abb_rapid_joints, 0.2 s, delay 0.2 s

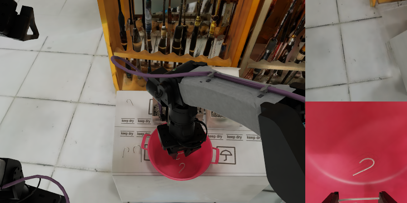R joints 51 117 86 -68 -4 21, 207 -39 64, -16 -8 -98, 49 -87 -1, 27. L joints 13 74 90 -78 5 11, 275 362 312, 48 2 -88, 2 -100 -2, 90. Camera -73 -47 676, 56 16 -82, 27 -96 0
T_ROB_R: MoveAbsJ [50.8,117.5,85.8,-68.1,-4.0,21.0], vmax, fine, tool0;
T_ROB_R: g_MoveTo 26.8;
T_ROB_L: MoveAbsJ [13.5,74.1,90.2,-78.0,5.0,11.2], vmax, fine, tool0;
T_ROB_L: g_MoveTo 89.6;

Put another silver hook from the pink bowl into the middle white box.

T_ROB_R: MoveAbsJ [50.1,115.3,87.9,-72.4,-3.4,20.2], vmax, fine, tool0;
T_ROB_R: g_MoveTo 20.2;
